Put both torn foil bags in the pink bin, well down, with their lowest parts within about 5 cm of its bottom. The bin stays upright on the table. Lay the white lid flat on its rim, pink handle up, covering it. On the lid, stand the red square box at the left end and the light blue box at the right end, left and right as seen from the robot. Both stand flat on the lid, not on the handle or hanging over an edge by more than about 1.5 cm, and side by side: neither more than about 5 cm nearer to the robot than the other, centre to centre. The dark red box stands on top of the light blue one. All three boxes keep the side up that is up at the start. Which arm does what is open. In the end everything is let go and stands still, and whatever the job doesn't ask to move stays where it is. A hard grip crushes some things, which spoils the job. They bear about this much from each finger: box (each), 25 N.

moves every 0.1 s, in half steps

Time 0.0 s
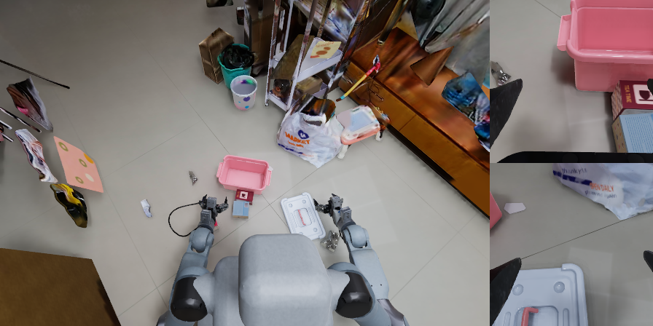C565 R593818352481556581597497525102e617750205 L456815357507555583600498493102e430762201

R512522474495506499500
R526544447491512496500
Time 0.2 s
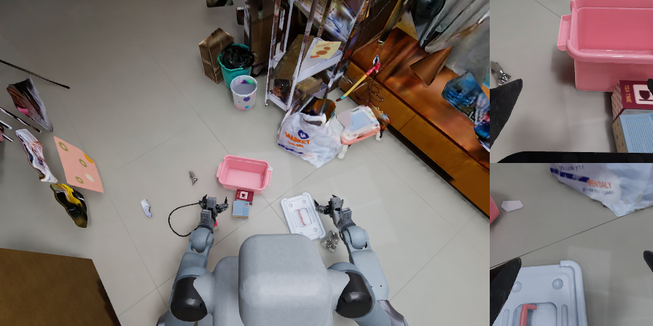C565 R594821349484558580597496522102e616750203 L456815357507555583600498493102e430762201

R535560427475528497494
R539562425463542497494
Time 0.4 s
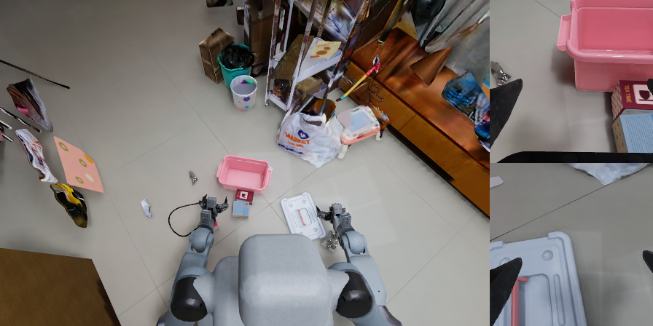C565 R599829340495567574599497510099e612750199 L456815357507555583600498493102e430762201

R529546436464544498489
R526542442463544501492e486518511
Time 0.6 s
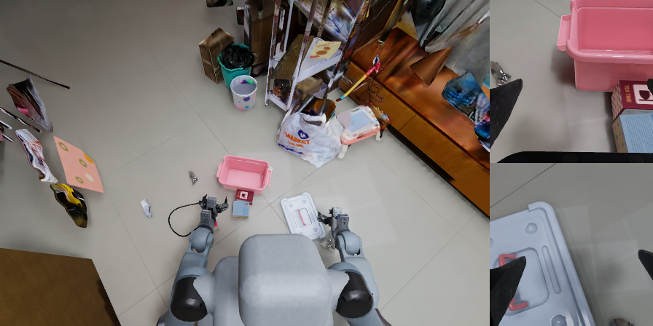C565 R603835333507578563600497493093e608753199 L456815357507555583600498493102e430762201

R528540450465546505494e566484544
R529544447464542506500
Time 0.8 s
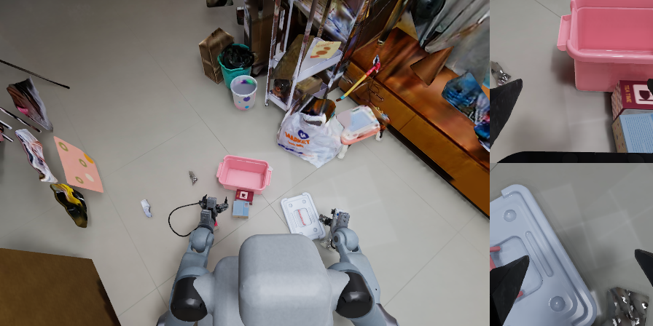C565 R606839328514585550597498476090e613752203 L456815357507555583600498493102e430762201

R529550440461542509500
R531550444462542511500e538502554
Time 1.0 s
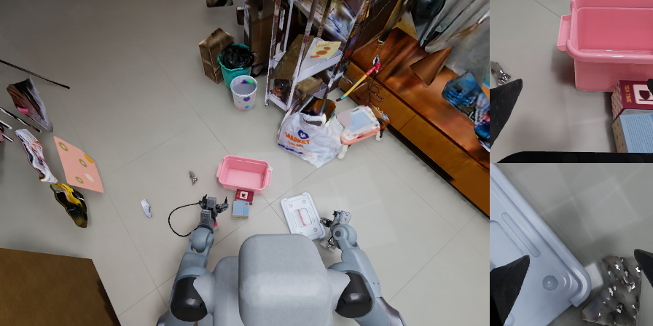C565 R609845321517592534592498461090e617752208 L456815357507555583600498493102e430762201

R540552443466540514500e526502543
R546556437470540516500
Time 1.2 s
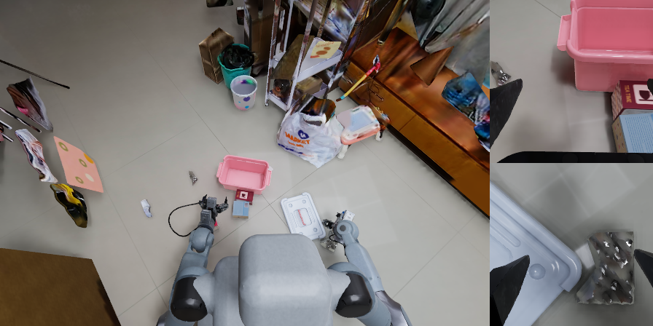C565 R613851315515597520585498448090e619752212 L456815357507555583600498493102e430762201

R545552442480528510500
R539544453490514503500e532474502
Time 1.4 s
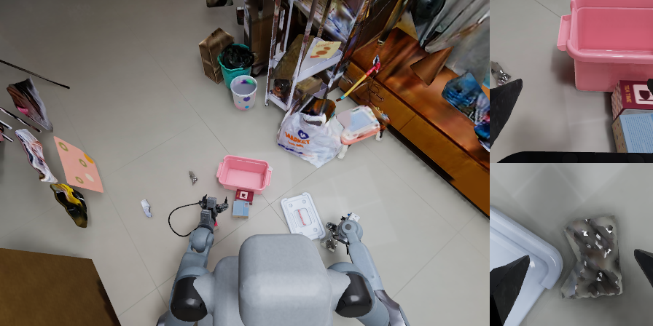C565 R617855311514598514581497442090e618753212 L456815357507555583600498493102e430762201

R520524471497506502500e537470503
R513510483
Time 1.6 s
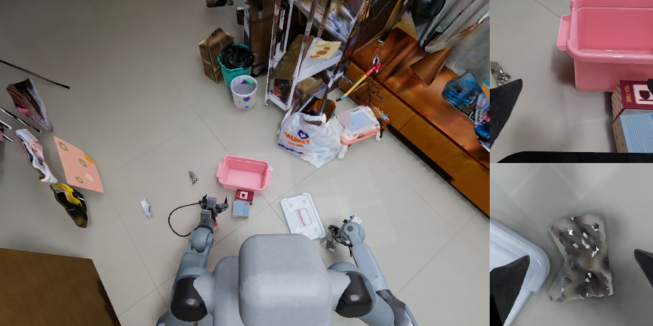C565 R619858308514598512580497440090e623749212 L456815357507555583600498493102e430762201

R498502497
hold
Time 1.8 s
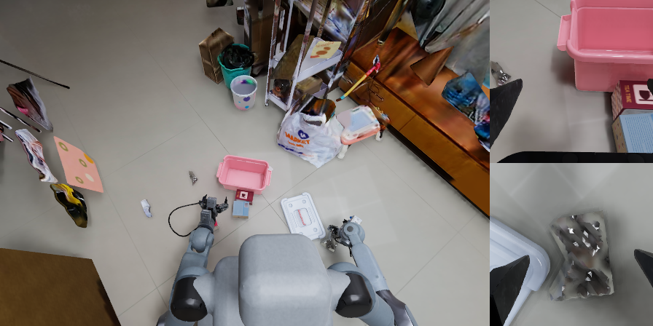C565 R619858307513598512580497440090e623749213 L456815357507555583600498493102e430762201

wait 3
R501534506500496500500 L476524522497496499494
R505566511500494500500 L452548543494492501494
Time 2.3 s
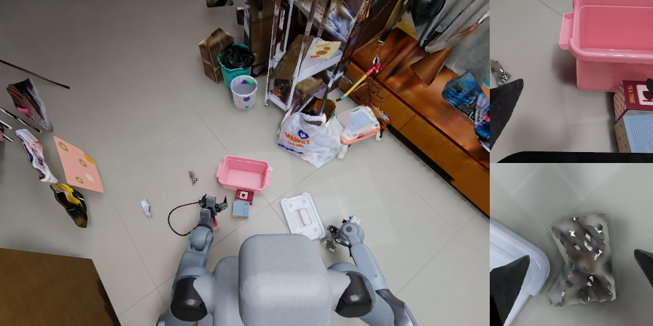C565 R619862308513598513581497442090e623750214 L453818360506556583600498494099e431764204

R505576509e517506548 L425570565483478503487
R504570507e524500551 L416582574474464499487
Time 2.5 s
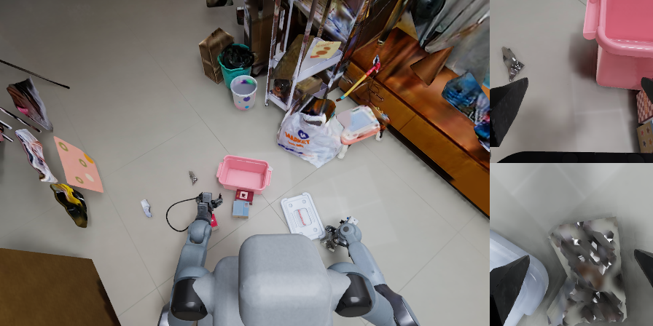C565 R619870309512598513581498442090e624751218 L444827365497563578600499504091e433768212

R509544504 L414580582472458496487e540552628
R505524501 L414580582469454495487e498532651
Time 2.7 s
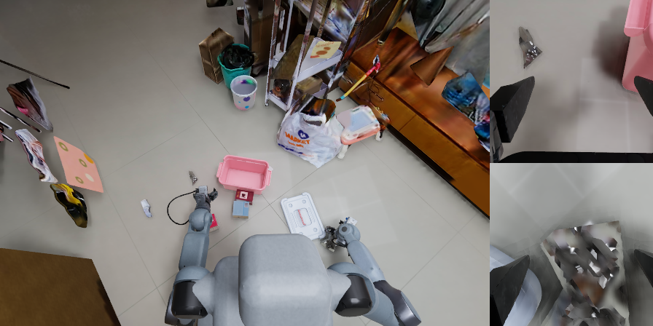C565 R620874309513598512581497442090e626751221 L435836372487571569598498521082e437773226

R502508503e523484523 L413578583466454495487
Re532476525 L414576585467458492487
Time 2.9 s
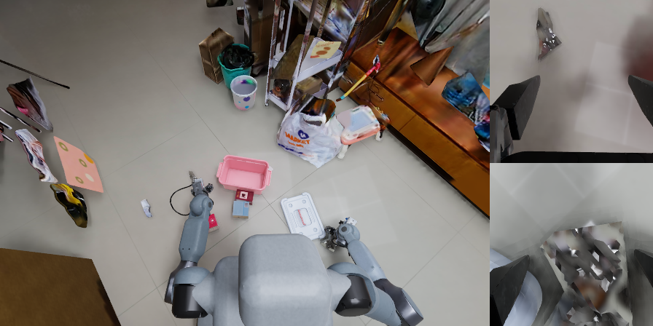C565 R620874309513598513581497441090e628749223 L426845379479579557593498537073e434774242

R504498502499498498494 L405574583473464493491
R497500502500498500494 L406574576477466493495
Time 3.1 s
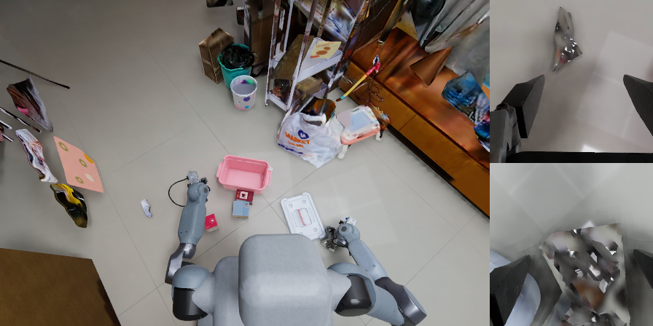C565 R620874309513598512581497442087e629748224 L416852387474585547587500548068e433772258

R499500503500500500487 L433570555484478493500e491466616
R501500502500500500487e521482520 L457560538491490496500e475464583
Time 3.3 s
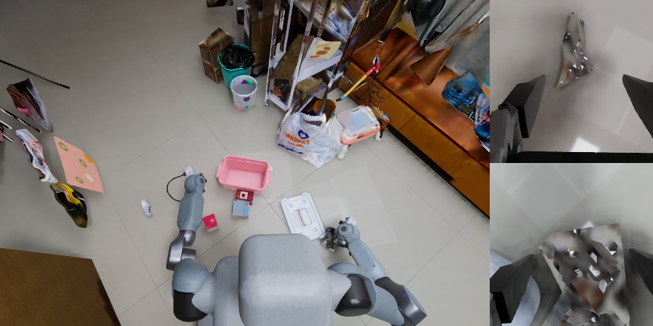C565 R620874309513598512581497442080e630748225 L411859393474587542584499554067e433769269

R499500503500500500487e521482520 L470538511495498503500
R497502499500498500487 L491514501
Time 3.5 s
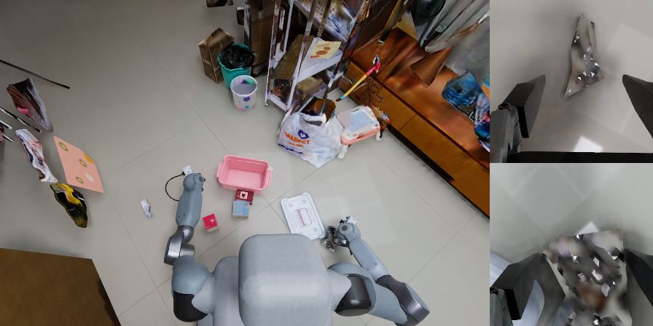C565 R621874311513598513581497441072e631746226 L408862393473588540584500555067e431767272

R499504491497498499487
R496502493498500501487
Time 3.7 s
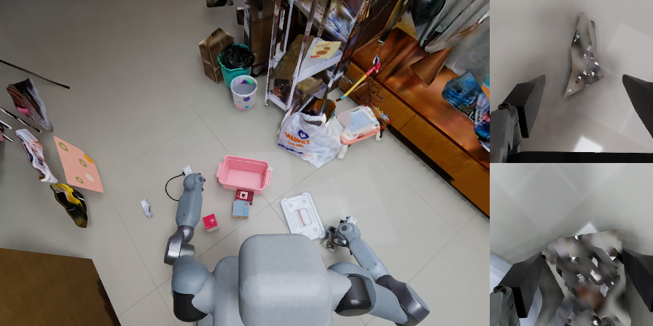C565 R621873310513598513581497442067e632746226 L408862393473588540584500555067e431767272

R494502494498500501487
R494502494498500501494
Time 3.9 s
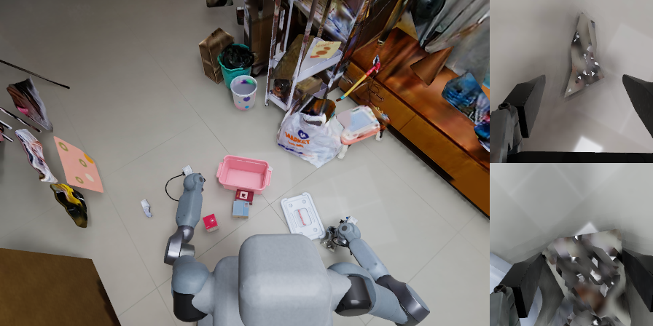C565 R621873310513598513581497442067e632746226 L408862393473588540584500555067e431767272

R497502495498500501494
R497502495498500501494
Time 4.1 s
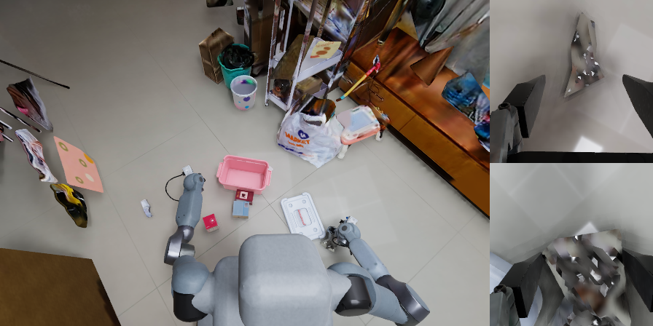C565 R621873310513598513581497442067e632746226 L408862393473588540584501555067e431767272

R495502496498500501504
R497502495
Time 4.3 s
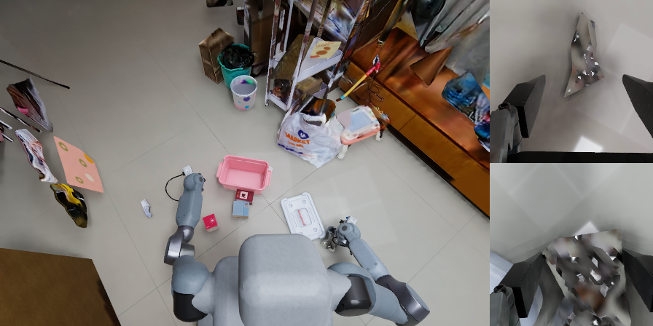C565 R621873310513598512581497442067e632746226 L408862393473588540584501555067e431767273

R498502497
R498502497
R498502497
R498502497
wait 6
R501472495 L497530518500496500500
R505440492 L496558535500492500500
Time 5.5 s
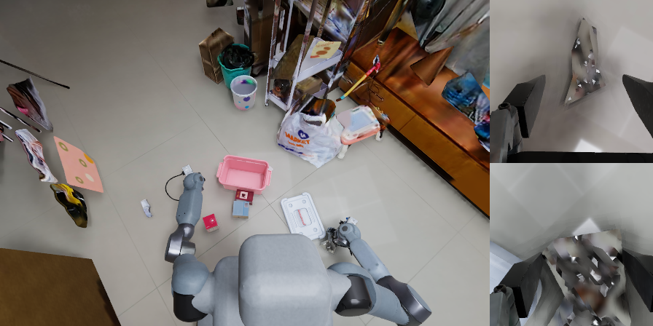C565 R620871308512599511581496441067e633744225 L407865396472587541582500557067e433766277

R479428531 L496570528497494499500
R442432563503498498500e507500531 L489566521
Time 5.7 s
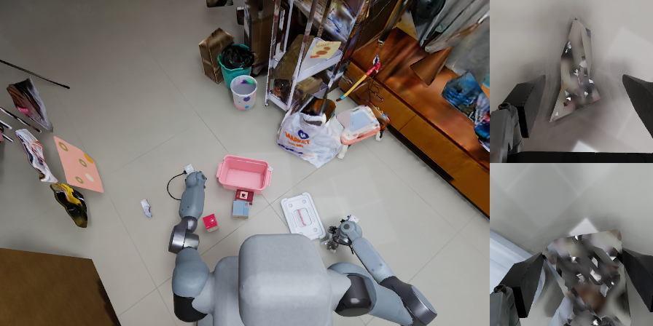C565 R617864310513599510581495441067e634743226 L407872400472587541582500558067e436763284

R406436588507492500500e496520551 L486546508
R404438596508486498500 L493526500
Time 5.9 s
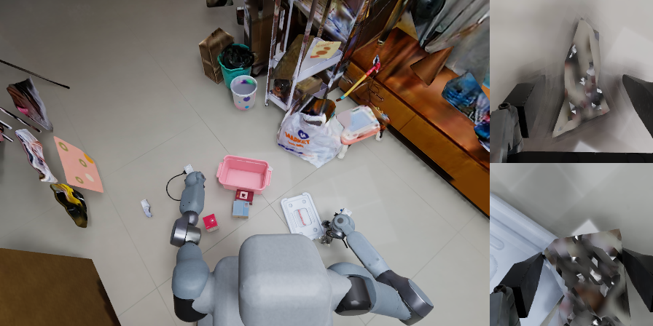C565 R608859318514598511583495444067e633745231 L405875401471587540581500558067e437760289

R394442599509482499500 L501512497
R393444600511476498500 L504504500
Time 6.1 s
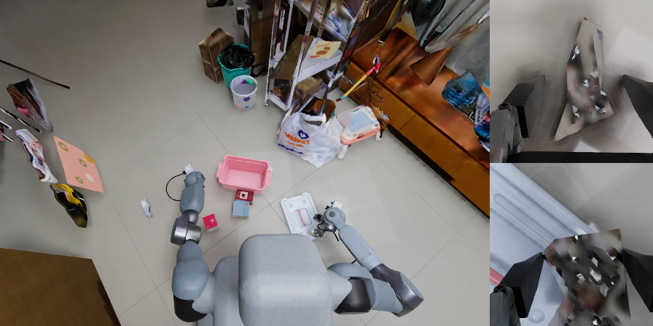C565 R597854326513598514587495450067e630750237 L405876401471587539581501558067e438760291

R396446598512470497500e483524580 L506504499499500498494e491494505
R395448597514464496500e488512589 L506504499499500498494e491494505
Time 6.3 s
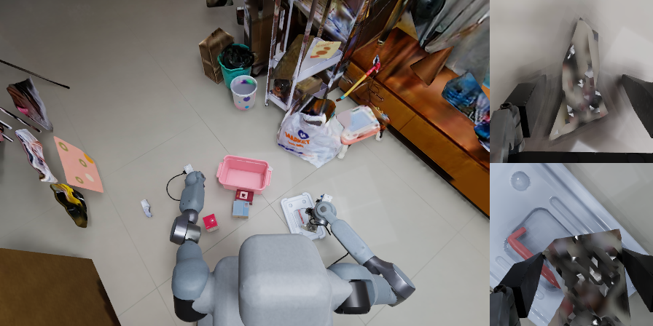C565 R586849335512597519592496461067e628753245 L406876401472587539581500559064e437759291

R399446596514460496500 L501504495498502501487
R396448594514460496500 L501504495498500501487
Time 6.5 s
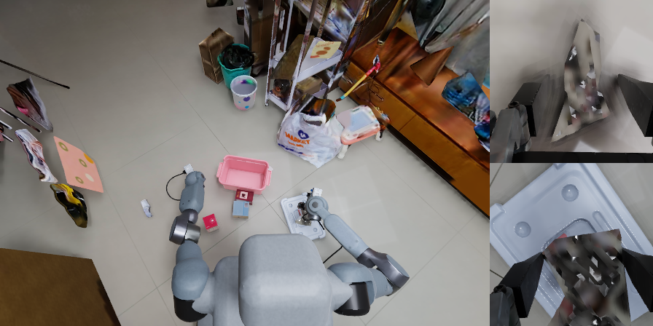C565 R575844343510596525597496475067e626754253 L405876401471587539581500558056e437759291

R396448594515460498500e478504591 L504504495499500498487
R395450592514460501500e484492596 L504506495499500498487
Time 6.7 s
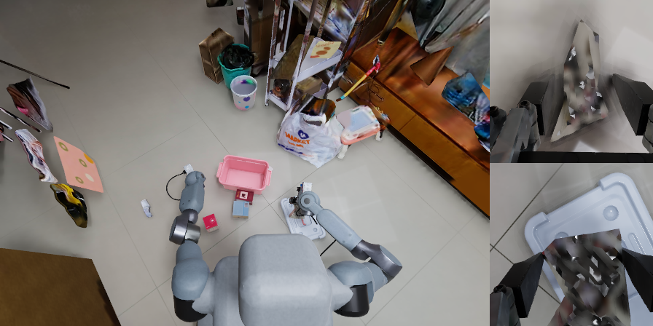C565 R563840351506595530599497490067e623755261 L405875402471587539581500558048e437759291

R401450595515460498500 L502506496498500501487
R397450593515460498500 L504506495498500501487
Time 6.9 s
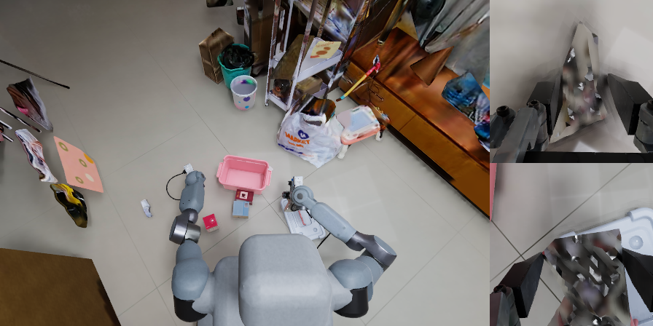C565 R552835359502594535600497505067e620754271 L405875402471587540581500558040e437759291

R395452589515460502500e493444624 L503506493497500499487
R403450594514460501500e495424630 L499506491497500499487
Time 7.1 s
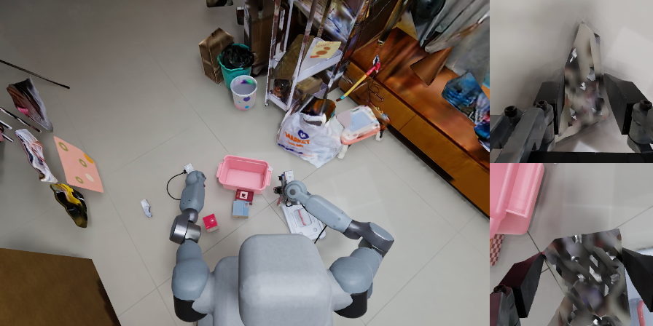C565 R540831367494592539598498519067e619749283 L406875402472587540581500558035e437759292

R408452596514460501500 L498506492498500501487
R400452594515460502500 L499506491498500501494
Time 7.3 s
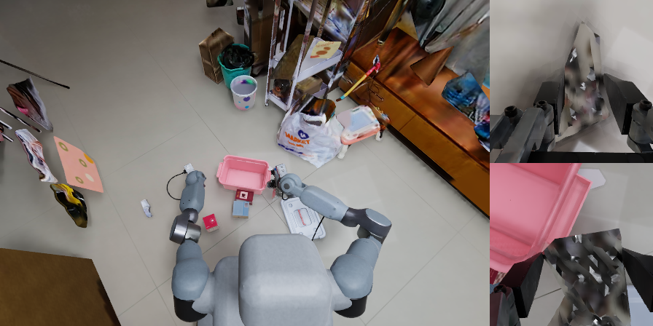C565 R529827375487590542594498534067e616742295 L406875402471587540581500558035e437758292

R402454590514460503500e459416609 L498506492498500501494e487496498
R401454591514460503500e450414603 L498506492499500498494e488496500
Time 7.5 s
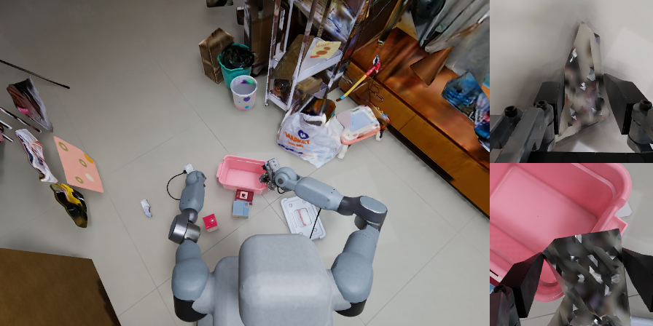C565 R517823382478588542588499548067e612735305 L406875402472587540581500558035e436758292

R405454598514464501500 L498506492498502501504
R402460592511468503500 L499506491
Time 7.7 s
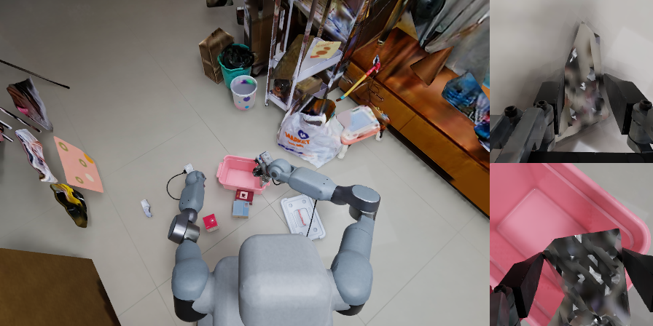C565 R506819390471586542580498560067e604729313 L406875402472587540582500558035e436758292

R403480580509474504500 L498506492
R410496576508482502500 L498506492
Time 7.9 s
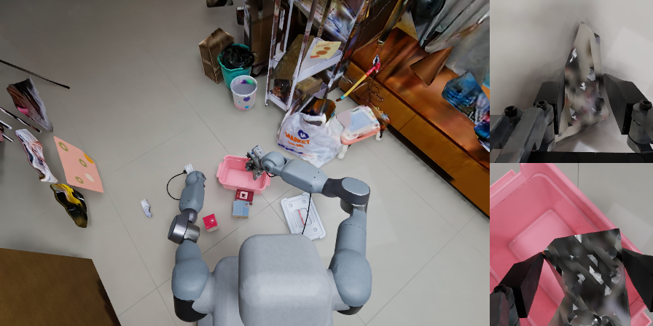C565 R496818397466584541574497567067e596726319 L406875402472587540581500558035e436758291

R451548532504488502500e438488528 L498506492
R495586499504492502500e474506507 L498506492
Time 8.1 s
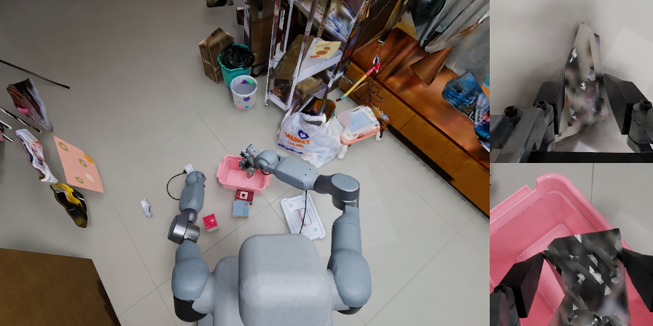C565 R490823399463583541571497570067e589726321 L406875402472587540581500558035e436758291

R532626483 L499506494
R521636480 L499506494
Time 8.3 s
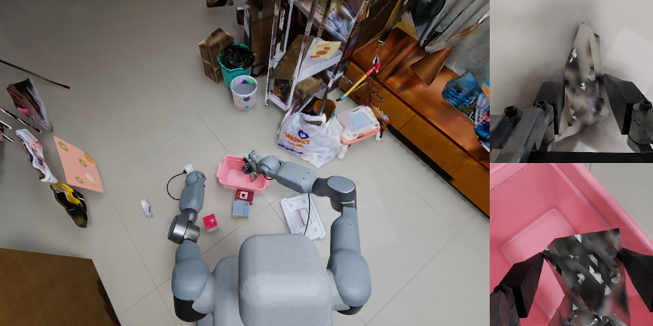C565 R493832398463583542571496571067e588728321 L406875402472587540581500558035e436758292

R507630489 L498506492
R504620502 L498506492
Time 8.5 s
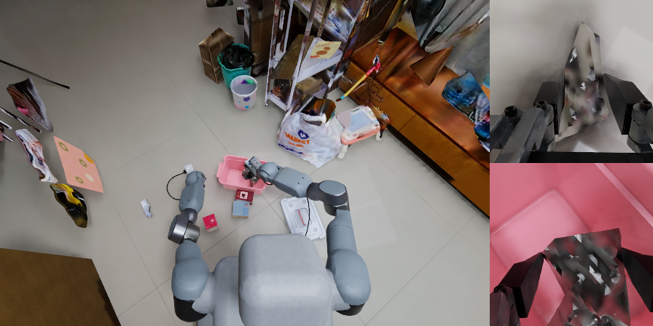C565 R493849395462583541570497571067e581735318 L406875402472587540581500558035e436758292

R502582511 L498506492
R509552511 L498506492e489494502
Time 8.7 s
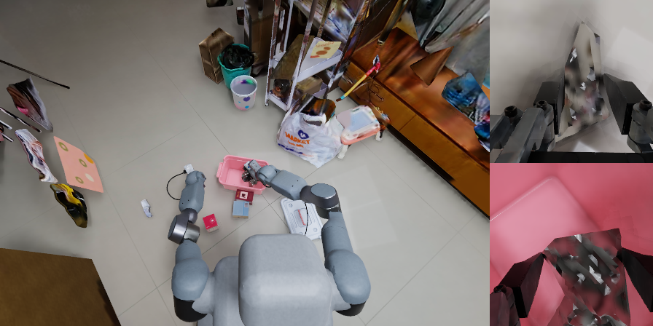C565 R492857396463583540570497571067e575739317 L406875402472587540581500558035e435758292

R507520512503502501514 L500506493e489494502
R502504508503500501513 L498506492
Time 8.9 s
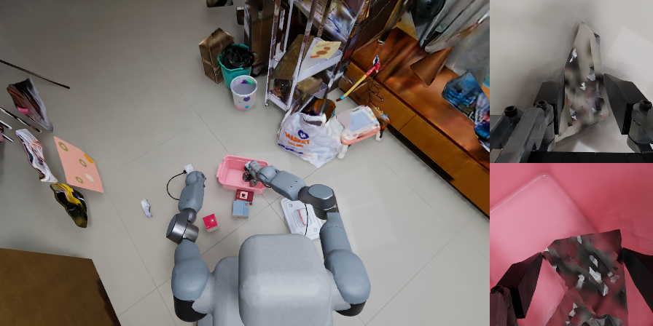C565 R493858397463583541571497571070e574740316 L406875402472587540581500558035e434757292

R499498503500500500510 L498506492
R498496504 L499506491
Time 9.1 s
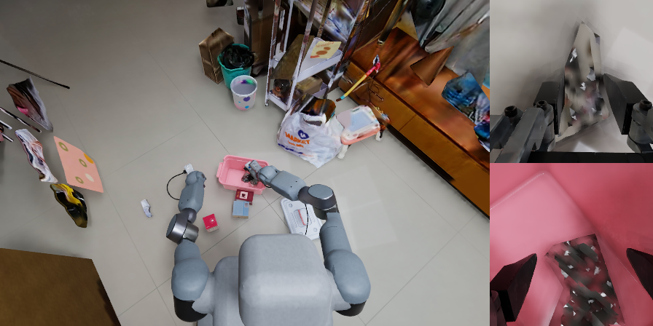C565 R494859396463583541571496571079e574740316 L406875402471587540581500558035e434757292

R497496502 L499506491
R498496504 L500506493
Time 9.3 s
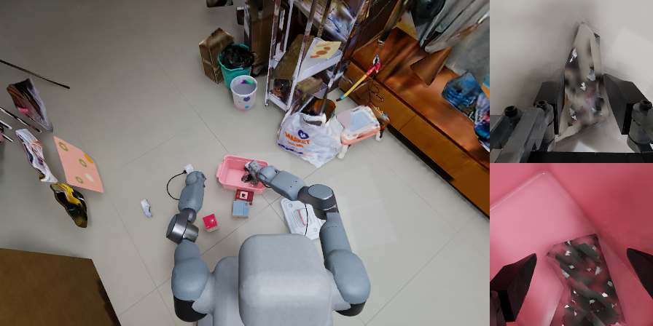C565 R493858396463584541571496571079e574740316 L406875402472587540581500558035e434757292

R498496504 L500506493
R499496503 L498506492
L498506492
L499506494
L500506493
L498506492
L499506491
L500506493
L500506493
L499506494
L499506494
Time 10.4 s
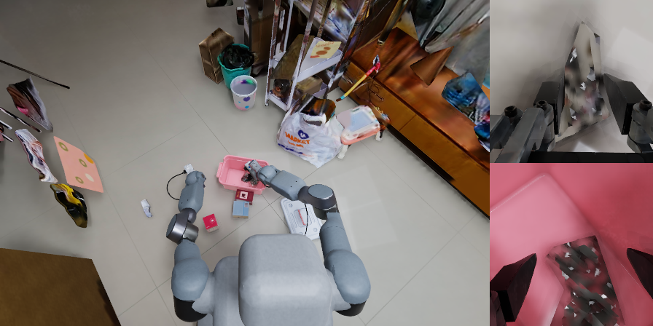C565 R493858397463583541571497571079e574740317 L406875402472587540581500558035e434757292

L499506491
L499506491
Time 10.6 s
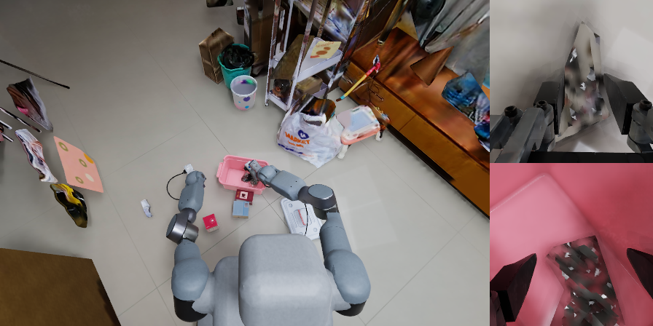C565 R493858397463583541571497571079e574740317 L406875402471587540581500558035e434757292

L500506493
L500506493
L500506493
R502466499 L506478491497500499490
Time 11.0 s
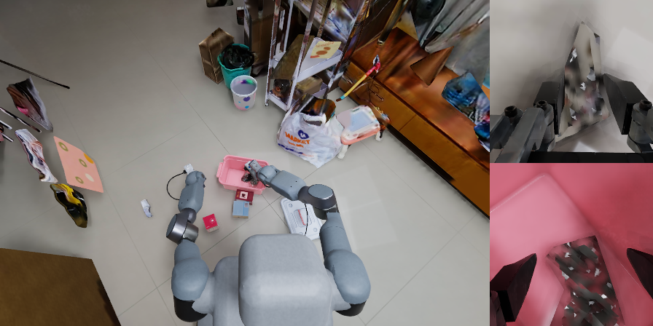C565 R494857396463584541571497571079e575739317 L406875401471588539581501558035e434758291

R504432495 L514450492
R511394491 L548410506
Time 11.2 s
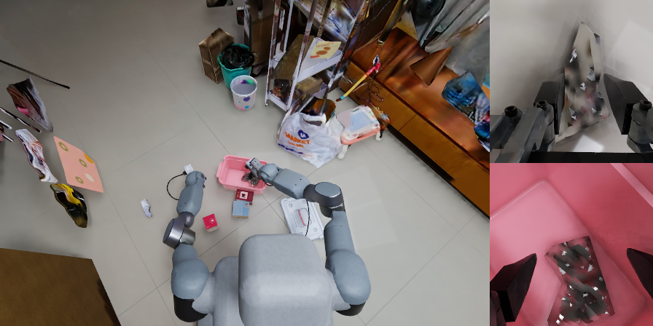C565 R496850396464584541571496570079e582735318 L407871397470589536581503559035e431760286

R514376477 L581380518506504499490
R540386457 L604374521504510495490
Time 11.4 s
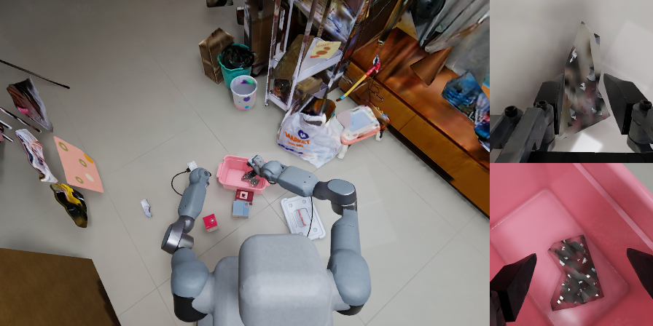C565 R498840395464584541572496570079e590731319 L413863397471589536581503558035e429762282

R558404441 L600376514501512495490
R581440421505502497493 L600380514499516494490e482490501
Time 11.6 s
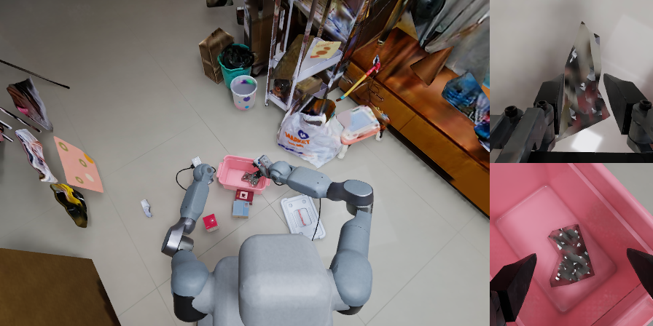C565 R508829389465583543572494569078e605725315 L425850397475590535584503554035e429763280

R584458414510506497493 L608384512498518492490e484484517
R581482399512512493486e591482442 L602386513498520497490
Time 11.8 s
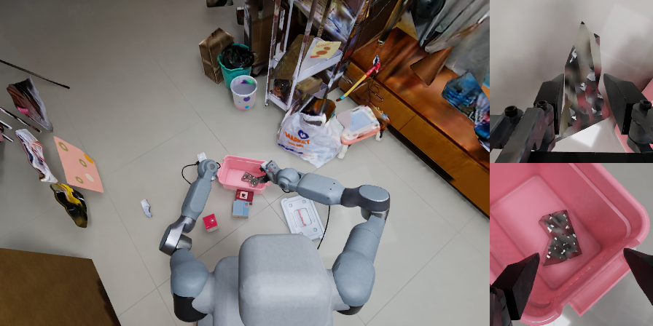C565 R518825382469581549575489565073e616723309 L436840396479592533587502549035e428761282

R587498396516518488486e574492441 L609390513497518495490
R582516385517518485486 L614404510496518498490
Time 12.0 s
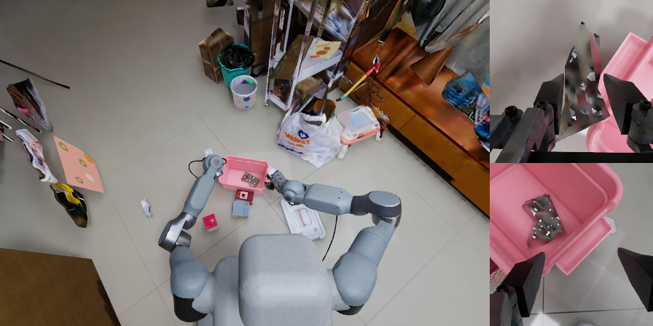C565 R528824374478578558579480558063e623722303 L447831396483593531590502544035e427759286

R584528384514518484486 L618412513497520499490
R579540384514518484486 L623462510495520496490e523470556
